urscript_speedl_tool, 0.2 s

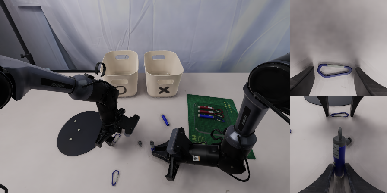R 41 470 230, -82 49 31, 36 1 93, 12. L -117 480 293, -2 100 -1, -38 -1 -92, 54. Camera 493, 0 68 74, 100 0 0

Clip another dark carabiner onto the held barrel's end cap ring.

speedl(in_tool([0.000, 0.000, 0.000, 0.00, 0.00, 0.00]), a=5) # right
rq_move(255) # right
speedl(in_tool([0.002, 0.001, -0.068, 0.00, 0.00, -0.01]), a=5) # left
rq_move(116) # left
